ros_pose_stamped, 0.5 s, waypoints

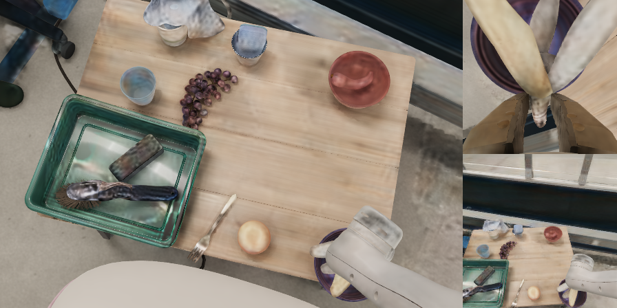R 379 -235 103, 20 -23 -95, 76 65 0, 27. Camera 146 10 1307, 30 6 -95, 20 -98 0
pose: {position: {x: 0.3786, y: -0.2346, z: 0.1032}, orientation: {x: 0.411, y: 0.899, z: -0.064, w: 0.139}}
gripper: {position: 0.0267}

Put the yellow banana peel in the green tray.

pose: {position: {x: 0.3833, y: -0.2221, z: 0.1242}, orientation: {x: 0.412, y: 0.898, z: -0.064, w: 0.141}}
gripper: {position: 0.0000}
